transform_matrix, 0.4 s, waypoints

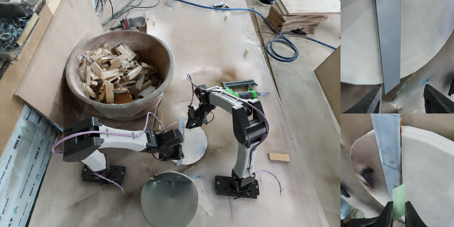R 261 -73 62, -33 45 -83, -3 -88 -47, 12. L 97 -30 61, 0 -52 -85, 1 -85 52, 42. Camera -159 4 937, 49 2 -87, 9 -100 2
right matrix: 0.942 -0.025 -0.335 0.261 0.136 -0.882 0.451 -0.073 -0.307 -0.470 -0.827 0.062; gripper: 0.012
left matrix: 1.000 0.007 0.001 0.097 0.006 -0.855 -0.519 -0.030 -0.003 0.519 -0.855 0.061; gripper: 0.042

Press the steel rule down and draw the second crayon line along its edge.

right matrix: 0.941 -0.027 -0.336 0.263 0.144 -0.870 0.471 -0.068 -0.305 -0.492 -0.815 0.060; gripper: 0.000
left matrix: 1.000 0.007 -0.002 0.096 0.005 -0.859 -0.512 -0.029 -0.006 0.512 -0.859 0.058
